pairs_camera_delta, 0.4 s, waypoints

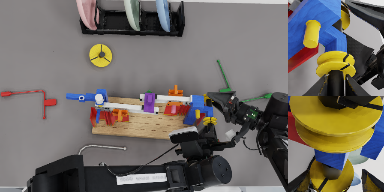R 204 6 784, -76 -42 50, -34 -40 -85, 49. L 187 93 747, 39 -58 71, 75 -24 -61, 15. Camera 853, 4 -42 -91

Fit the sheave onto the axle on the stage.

R: position x=+24 y=+18 z=-15 rotation rx=-0.9 ry=-0.2 rz=-0.3 grip=-1 | L: position x=+0 y=+1 z=+0 rotation rx=+0.0 ry=-0.1 rz=+0.6 grip=+13
